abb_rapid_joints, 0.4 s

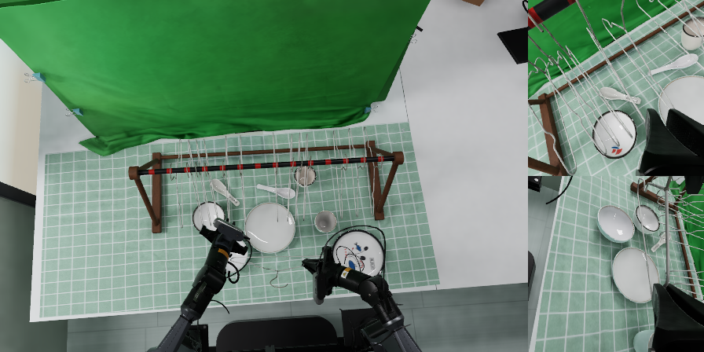R joints 22 60 -45 44 45 -103, 216 -90 230, 37 68 -64, 87 0 50, 2. L joints -33 75 -61 24 35 -13, 344 133 236, 71 -19 -67, -47 -84 -25, 14. Camera 165 41 1524, 24 -2 -97, -7 -100 0
T_ROB_R: MoveAbsJ [22.1,60.3,-45.0,43.8,44.8,-102.5], vmax, fine, tool0;
T_ROB_R: g_MoveTo 2.3;
T_ROB_L: MoveAbsJ [-33.5,74.9,-61.0,24.3,34.6,-12.6], vmax, fine, tool0;
T_ROB_L: g_MoveTo 13.7;

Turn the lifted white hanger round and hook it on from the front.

T_ROB_R: g_MoveTo 0.0;
T_ROB_L: MoveAbsJ [-26.2,59.9,-52.3,-20.4,39.4,63.2], vmax, fine, tool0;
T_ROB_L: g_MoveTo 26.1;
